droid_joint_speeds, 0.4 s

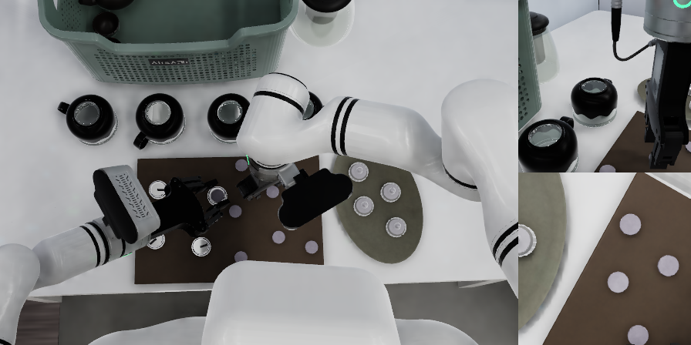R joints 78 117 -148 -51 -107 -67 39, 291 2 50, -1 2 -100, -49 87 3, 30. L joints 13 -111 107 86 99 50 -92, 272 80 77, 40 -71 -58, -87 -49 -1, 23. Camera 71 21 1014, 24 -1 -97, -4 -100 0

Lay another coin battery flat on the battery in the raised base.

[-0.06, 0.13, -0.09, 0.18, -0.08, 0.12, -0.03, 0.62, 0.00, 0.00, 0.00, 0.00, 0.00, 0.00, 0.00, 0.71]
